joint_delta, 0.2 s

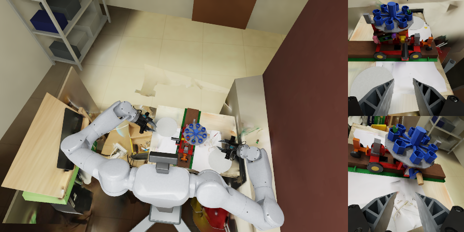R joints 44 26 -61 -104 20 -17 54, 325 -302 161, 42 67 -61, 90 -22 37, 28. L joints 33 -27 -20 -98 -35 14 -64, 369 109 191, -6 -71 -70, -100 9 0, 28. Camera -155 -47 1355, 48 3 -88, 10 -99 2

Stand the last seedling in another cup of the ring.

R499488508508471490503501 L500500500500500500500501
